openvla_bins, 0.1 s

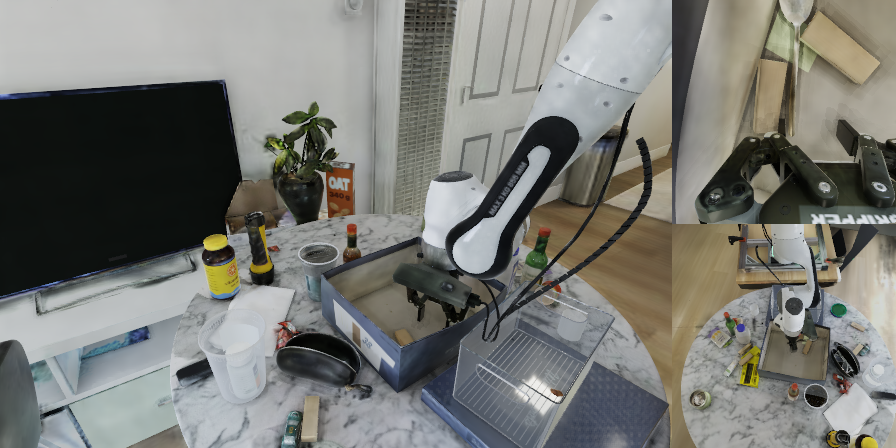R 219 220 798, 3 89 45, -79 -26 56, 60. Camera 587, -2 -89 -45

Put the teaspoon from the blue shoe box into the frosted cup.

129 129 128 128 128 128 175
